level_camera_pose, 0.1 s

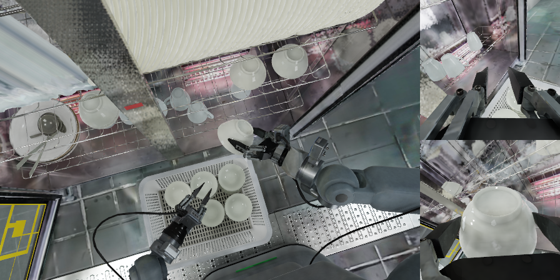R 82 795 202, -78 35 53, 62 60 51, 99. L -12 918 50, 53 30 79, 76 24 -60, 29. Camera 1318, 0 98 22, 100 0 0
R520699300422535553562560551099 L497730263553530579576524440029

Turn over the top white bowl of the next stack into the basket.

R515702298418531549554571545058 L498725264554520582579521443030
